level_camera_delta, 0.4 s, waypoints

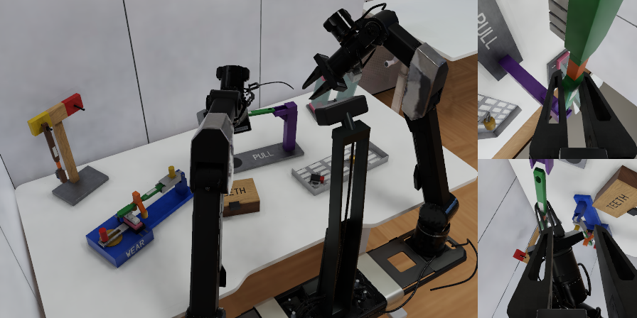R 174 666 1057, -62 78 9, 39 40 -83, 34. L -2 748 1070, 16 65 74, -20 -71 67, 15. Camera 922, -1 65 76, 100 1 0

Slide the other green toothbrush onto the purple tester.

R500500500500500500501 L524510509499500500485
